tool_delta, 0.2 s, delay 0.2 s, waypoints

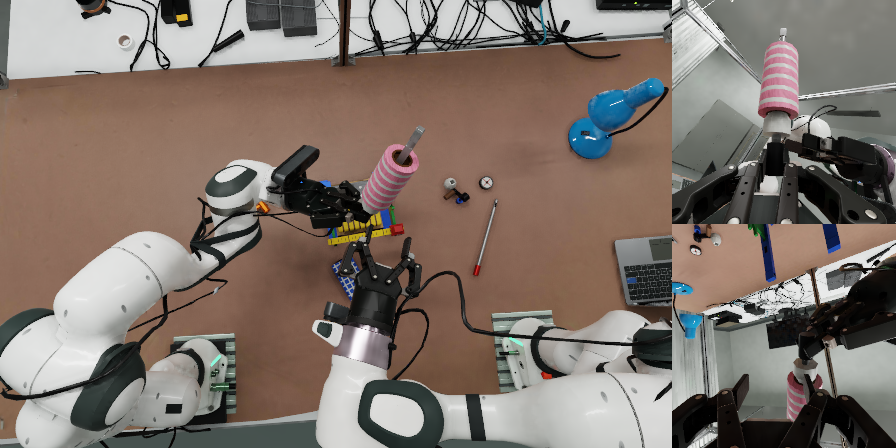R 95 653 73, 26 26 93, -94 -16 30, 70. L 55 694 119, 84 -44 -33, -53 -47 -71, 23. Camera 1203, 0 99 14, 100 0 0

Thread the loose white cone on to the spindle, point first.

R562379523536544510499 L499499499501500501477
